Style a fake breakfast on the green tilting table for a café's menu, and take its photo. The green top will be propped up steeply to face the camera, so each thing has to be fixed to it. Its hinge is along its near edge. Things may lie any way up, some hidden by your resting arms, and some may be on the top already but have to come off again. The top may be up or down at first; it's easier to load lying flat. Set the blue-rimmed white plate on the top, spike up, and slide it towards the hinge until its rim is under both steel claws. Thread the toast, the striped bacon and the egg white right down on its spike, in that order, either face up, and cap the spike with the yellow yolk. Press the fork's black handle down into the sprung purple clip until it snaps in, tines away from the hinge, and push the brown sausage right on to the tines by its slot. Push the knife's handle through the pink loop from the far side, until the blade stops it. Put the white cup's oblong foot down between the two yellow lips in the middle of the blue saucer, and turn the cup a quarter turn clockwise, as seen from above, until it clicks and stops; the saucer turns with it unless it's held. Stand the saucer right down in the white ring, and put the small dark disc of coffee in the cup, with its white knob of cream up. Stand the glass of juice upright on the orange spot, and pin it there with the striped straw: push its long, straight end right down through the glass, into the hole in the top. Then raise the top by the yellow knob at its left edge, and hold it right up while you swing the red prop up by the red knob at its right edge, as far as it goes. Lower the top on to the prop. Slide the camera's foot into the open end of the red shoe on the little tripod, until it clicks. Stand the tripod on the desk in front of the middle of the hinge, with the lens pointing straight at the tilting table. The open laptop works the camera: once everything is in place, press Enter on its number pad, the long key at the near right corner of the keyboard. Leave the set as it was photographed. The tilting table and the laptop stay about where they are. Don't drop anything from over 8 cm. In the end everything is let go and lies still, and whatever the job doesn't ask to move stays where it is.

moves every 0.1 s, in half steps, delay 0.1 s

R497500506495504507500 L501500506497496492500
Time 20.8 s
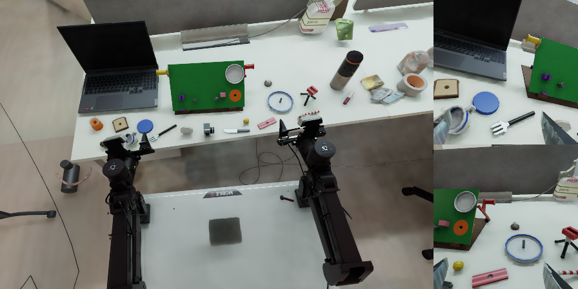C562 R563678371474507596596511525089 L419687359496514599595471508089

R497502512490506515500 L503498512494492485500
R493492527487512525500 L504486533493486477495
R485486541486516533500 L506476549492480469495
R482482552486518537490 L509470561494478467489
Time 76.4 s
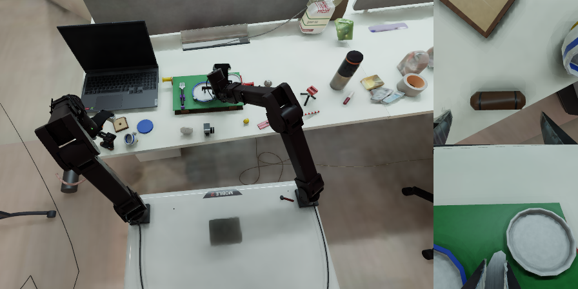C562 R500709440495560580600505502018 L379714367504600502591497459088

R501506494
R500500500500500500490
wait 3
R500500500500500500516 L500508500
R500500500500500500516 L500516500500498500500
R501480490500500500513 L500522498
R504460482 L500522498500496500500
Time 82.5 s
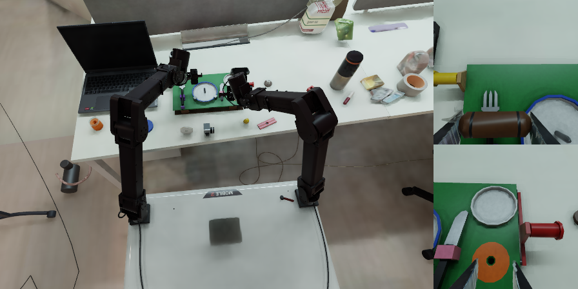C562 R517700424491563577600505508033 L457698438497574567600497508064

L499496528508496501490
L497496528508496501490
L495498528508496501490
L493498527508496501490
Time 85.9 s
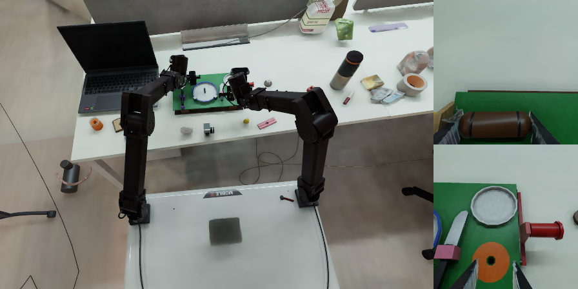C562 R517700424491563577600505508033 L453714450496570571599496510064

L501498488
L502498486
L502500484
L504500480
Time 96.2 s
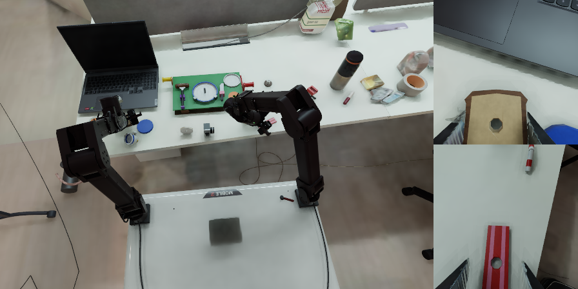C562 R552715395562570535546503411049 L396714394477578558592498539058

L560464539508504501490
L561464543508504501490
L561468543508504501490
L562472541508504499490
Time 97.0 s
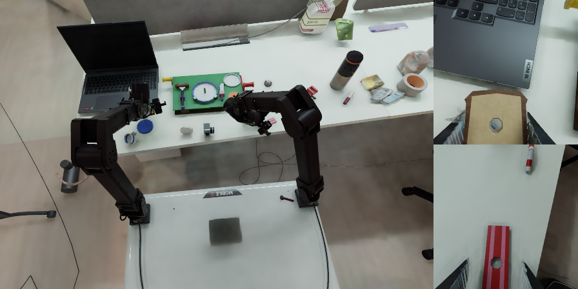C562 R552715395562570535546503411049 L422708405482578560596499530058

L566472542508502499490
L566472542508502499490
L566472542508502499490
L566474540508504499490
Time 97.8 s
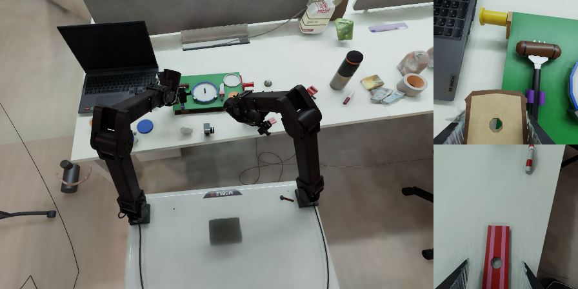C562 R552715395562570535546503411049 L448703416487578561598499522058

L564474538508502499490
L560474535506502499490
L547476530506502497490
L535480524506502497490
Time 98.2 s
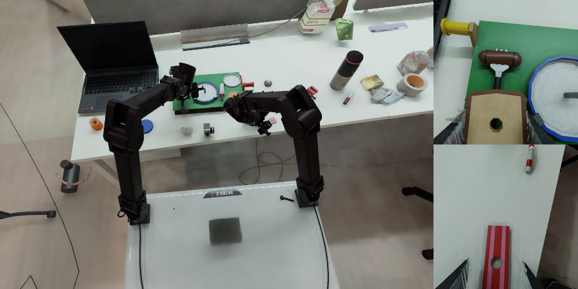C562 R552715395562570535546503411049 L459702421489578561598499518058

L527480523508500497490
L527480523508500497490
L528480521508500497490
L528480521508500497490
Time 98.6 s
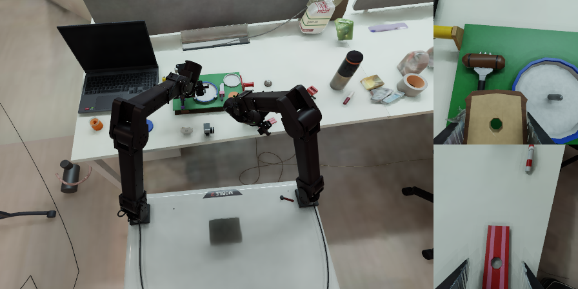C562 R552715395562570535546503411049 L463702423490578561599499517058

L528478521508500497490
L527480523508500497490
L527480523508500497490
L528482521506500497490
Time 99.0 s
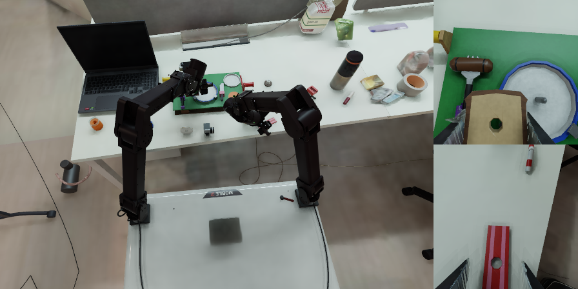C562 R552715395562570535546503411049 L468701425491578562599499515058

L528482521506500497490
L528482521508502497490
L528482521508502497490
L528482521508502497490
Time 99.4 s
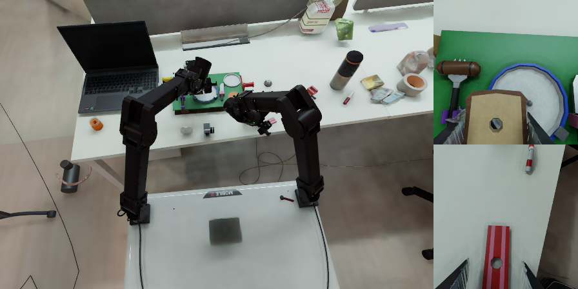C562 R552715395562570535546503411049 L472701427492578562599499513058

L530484522508502497490
L530486522508502497490
L520484518506500497490
L516486516506500497490
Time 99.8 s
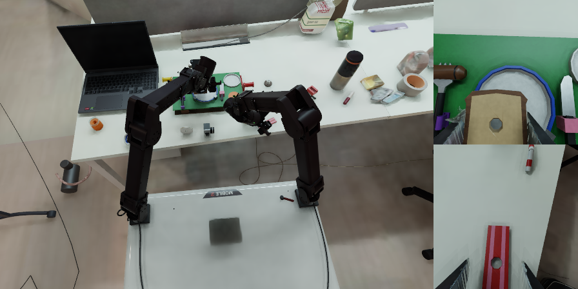C562 R552715395562570535546503411049 L476702428493578562599499511058

L516488516508500497490
L520490516508500497490
L520490518508502497490
L516490520508502497490
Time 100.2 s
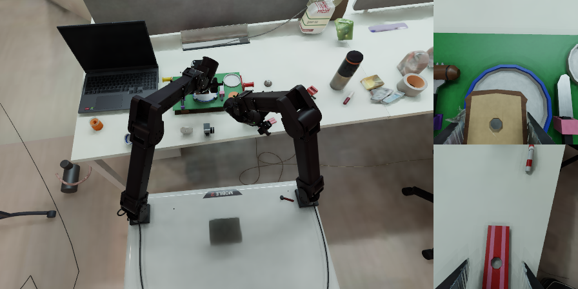C562 R552715395562570535546503411049 L478703429494579561599500510058

L514492520509500495490
L514488518511500495490
L512482516511500495490
L511482513509500495490
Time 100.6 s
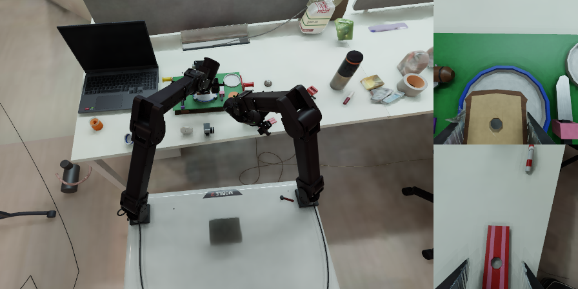C562 R552715395562570535546504411049 L479705429494578562599500510058

L509482513508500497490
L509482513508500497490
L509482513508500497490
L507484511506500497490
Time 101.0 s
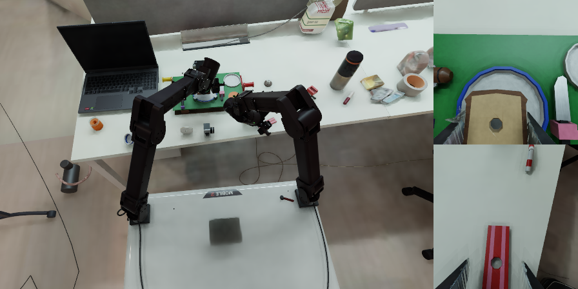C562 R552715395562570535546504411049 L479704430495578563600499510058

L503488508
L502494504
L500496502
hold
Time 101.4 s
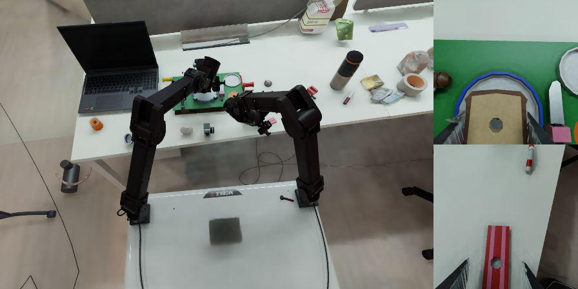C562 R552715395562570535546504411049 L480703431495577564599498510058

hold
L500500504506500501490
L501502506512500499490
L501504506512500499490
L504502504510500499490
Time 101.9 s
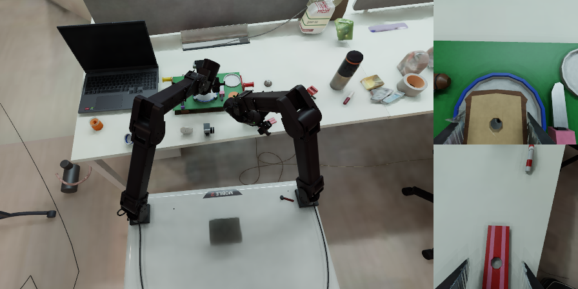C562 R552715395562570535546504411049 L480705432495574567599498510058

L502504502
L502508500
L502506500
L502508500
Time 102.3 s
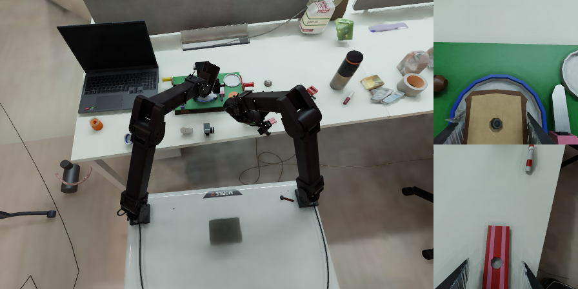C562 R552715395562570535546504411049 L480706432495572569599497510058

L500514500
L500516498
L500520498
L500522498
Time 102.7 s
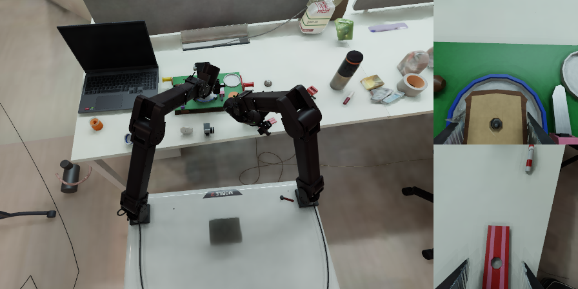C562 R552715395562570535546504411049 L480707432495571570599497510058

L500520498
L500520500
L500520500
L500520498
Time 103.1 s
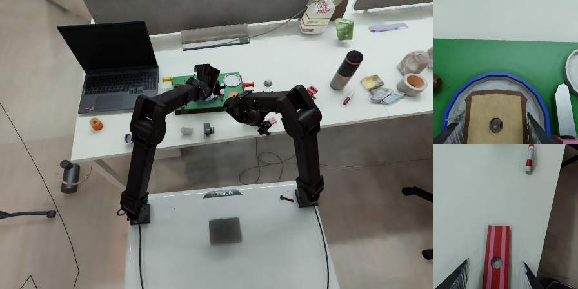C562 R552715395562570535546504411049 L480709432495571570599497510058

L498520498
L498522498
L500522500
L500516500
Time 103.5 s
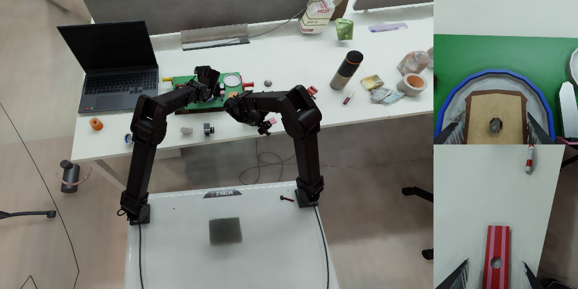C562 R552715395562570535546504411049 L480712432495571570599497510058

L498508500
L498504500
L498506498
L498506498
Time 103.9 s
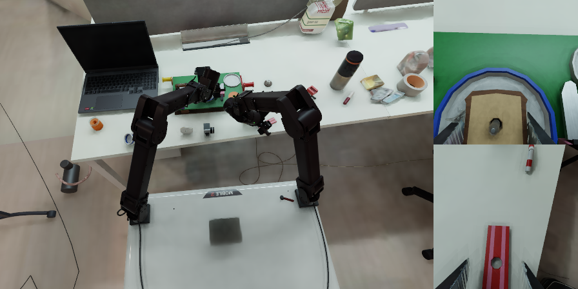C562 R552715395562570535546504411049 L480712432495571570599497510058

L498504498
L498506498
L498504498
L498504498
L498504498
L500504498
L500504498
L500504498
L500504498
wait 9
R502508502 L498502498498500500514
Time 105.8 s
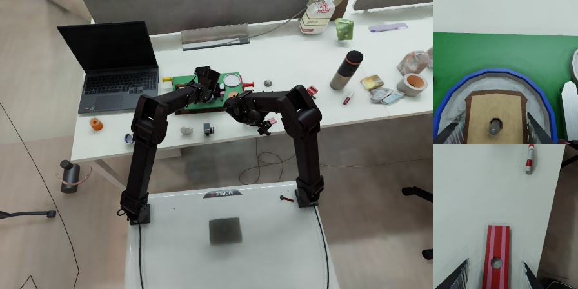C562 R552715395562570535546504411049 L480712432495571570599497510058

R504518502 L498502498498500500511
R505522505 L500492496500500500509
R505522505 L505482493
R506520503 L505478491
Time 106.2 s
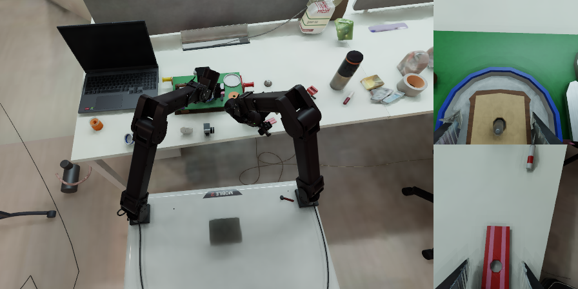C562 R552718396562570535545504411049 L479713432494572569599498510068

R504514502 L507478493
R502508502 L508474497
R502506500 L508468499
R502506500 L508464499504502496500
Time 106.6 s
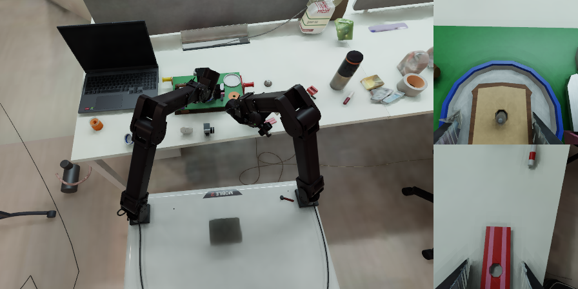C562 R553719396562570535545504411049 L479712430494574567599499510068

R502506500 L510460499506500497500
R502506500 L509462505509500495500
R500506500 L507464509511500495500
R500506498 L505466511511498495500
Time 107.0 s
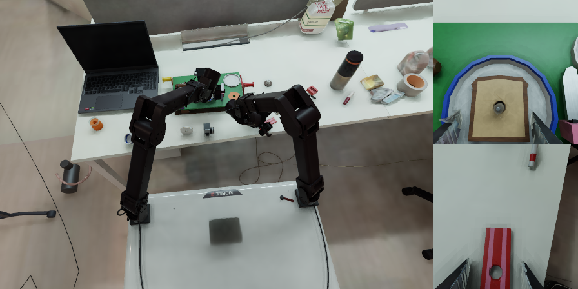C562 R553719396563569535546504411049 L480711428494575566600500509068

R498506498498502502460 L505468513511498495500
R498506498498502502460 L505468513511498495500
R496506500500502504466 L507468513511498495500
R494504499500502504476 L505476511508498497500
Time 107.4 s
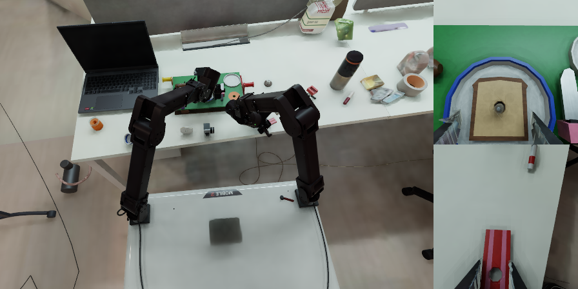C562 R554719396564569535546502411026 L480709429495573568600498509068

R494506499500502504476 L503484506
R496506500500502504476 L502490504
R496504500 L500494502
R496504500
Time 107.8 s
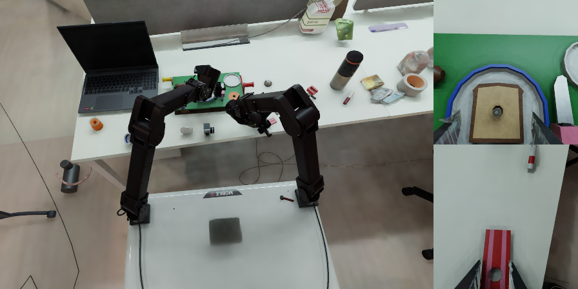C562 R554719396564569535546502411026 L480708430495572569600498510068

R496504500
R496504500
R496504500
R496504500
R496504500
R496504500
R496504500
R496504500 L497476492502502500500
R494504499 L494452481504502500500
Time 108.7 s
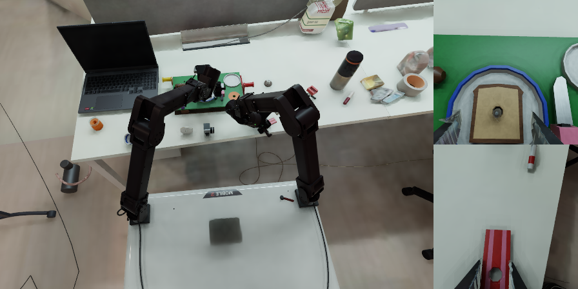C562 R554719396564569535546502411026 L480707429495572569599498510068

R494504499 L490442463508502501500
R496504500 L486450448508502501500
R496504500 L490476465
R496504500 L490480465506502503500
